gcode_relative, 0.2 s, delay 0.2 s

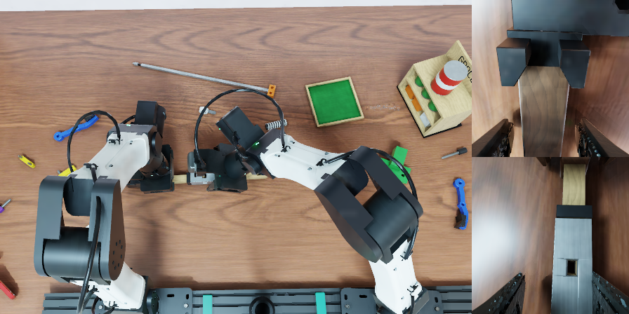R 276 120 27, -10 62 -78, 99 11 -4, 43. L 280 230 17, 0 -2 -100, 100 7 -1, 40. Camera 22 31 905, 33 3 -94, 0 -100 -4

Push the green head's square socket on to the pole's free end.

T1 G91 G1 X-15.5 Y-46.2 Z14.9 A-2.2 B1.5 C-12.5 S44.1
T2 G91 G1 X-1.7 Y-0.5 Z14.4 A0.1 B0.2 C-0.3 S41.5
